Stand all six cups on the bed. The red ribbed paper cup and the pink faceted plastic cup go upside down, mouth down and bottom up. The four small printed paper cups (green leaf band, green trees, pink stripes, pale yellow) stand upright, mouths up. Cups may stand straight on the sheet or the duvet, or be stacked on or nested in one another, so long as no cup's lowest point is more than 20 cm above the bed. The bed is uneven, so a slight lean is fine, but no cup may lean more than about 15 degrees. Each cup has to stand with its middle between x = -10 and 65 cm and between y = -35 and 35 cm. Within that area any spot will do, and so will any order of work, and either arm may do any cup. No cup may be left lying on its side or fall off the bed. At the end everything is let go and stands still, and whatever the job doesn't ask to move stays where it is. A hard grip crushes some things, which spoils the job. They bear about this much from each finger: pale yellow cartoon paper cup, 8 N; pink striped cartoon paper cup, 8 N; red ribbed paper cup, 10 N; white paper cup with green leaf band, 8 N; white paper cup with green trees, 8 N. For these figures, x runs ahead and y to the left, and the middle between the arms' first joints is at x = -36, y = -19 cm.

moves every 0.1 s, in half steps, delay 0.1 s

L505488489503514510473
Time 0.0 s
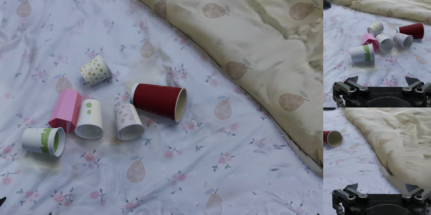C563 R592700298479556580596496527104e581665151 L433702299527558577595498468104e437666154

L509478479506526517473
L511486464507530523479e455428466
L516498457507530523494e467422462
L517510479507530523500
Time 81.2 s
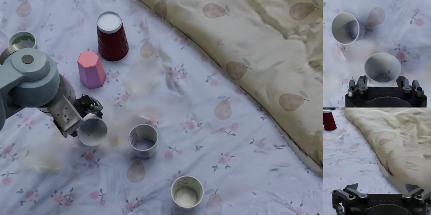C563 R592700298479556580596496527104e581665151 L459713347518598512424522439062e386616273

L499490494479480479500
L501490492479480479500
L499488494479478481500
L499490492479478481500
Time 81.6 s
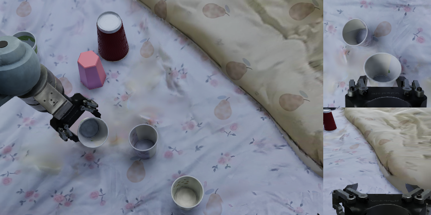C563 R592700298479556580596496527104e581665151 L460712343532595499436521426062e386618272

L501490494479480479500
L499494492479480479500
L499496494479478479500
L499502494479480479500
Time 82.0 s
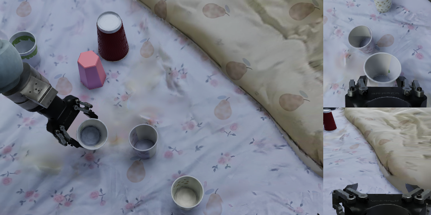C563 R592700298479556580596496527104e581665151 L461711339547587490451516415062e385620271

L497508496479480479500
L496512501479480479500
L499514504479480481500
L497516508486486488500
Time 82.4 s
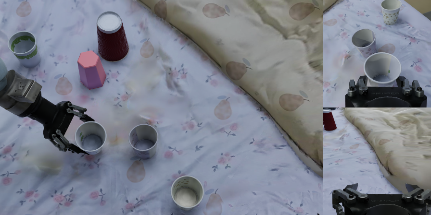C563 R592700298479556580596496527104e581665151 L461714336562577483465508407062e385624270

L497514508495492495500
L499508508499496496500
L501504508499498496500
L501506510498498498500
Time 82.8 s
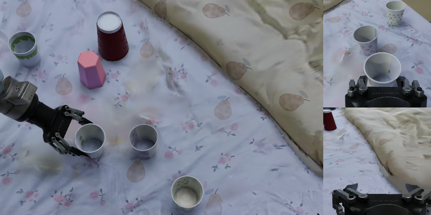C563 R592700298479556580596496527104e581665151 L461717336566573482470504405062e386627270

L503506508498498498500
L501504508499496496500
L499500506
L497500506
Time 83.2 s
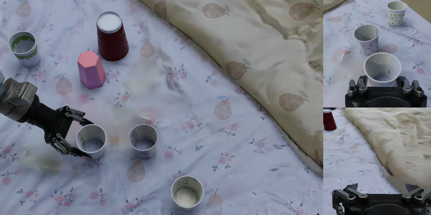C563 R592700298479556580596496527104e581665151 L462719336568571482471503404062e387628271

L497500508
L499498508
L499498508
L499498506
L501498504
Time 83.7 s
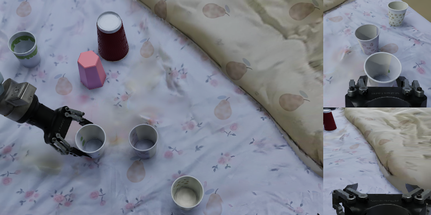C563 R592700298479556580596496527104e581665151 L461719337568571483472504404062e387629271

hold
hold
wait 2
L500498500500502500522
L500498500500502500522
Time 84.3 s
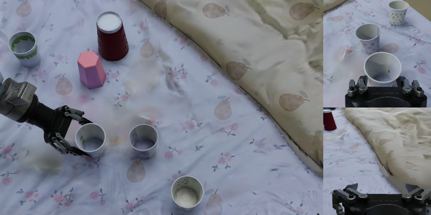C563 R592700298479556580596496527104e581665151 L461719337568571483472504404064e387628271

L485474506500500500516
L469452508
L452422519
L444408522
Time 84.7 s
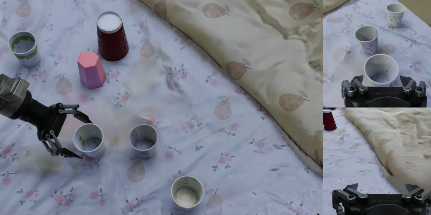C563 R592700298479556580596496527104e581665151 L457713337568571481471502404083e386627270

L443406526
L447412523
L470446516
L489478512
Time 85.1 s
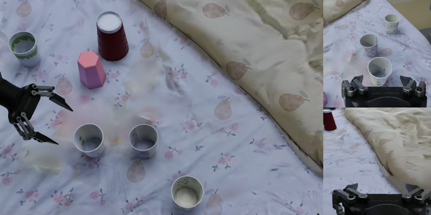C563 R592700298479556580596496527104e581665151 L447698340568571482472503404083e383622268

L500494502
L500496500
L500496500
L500496502
L500496502
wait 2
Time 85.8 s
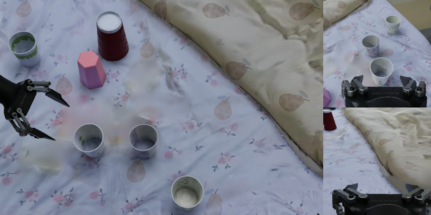C563 R592700298479556580596496527104e581665151 L447696341568571483472504404083e383621268

hold
hold
hold
hold
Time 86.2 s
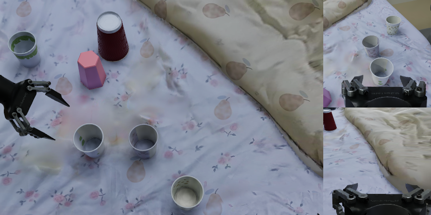C563 R592700298479556580596496527104e581665151 L447696341568571483472504404083e383621268

hold
hold
hold
hold
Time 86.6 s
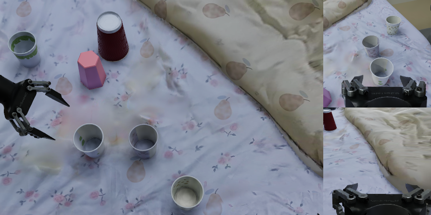C563 R592700298479556580596496527104e581665151 L447696341568571483472504404083e383621268

hold
hold
hold
hold
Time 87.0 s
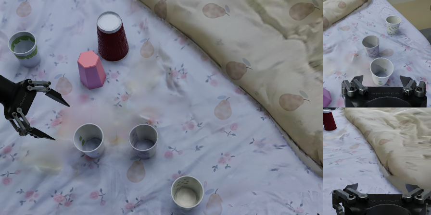C563 R592700298479556580596496527104e581665151 L447696341568571483472504404083e383621268

done
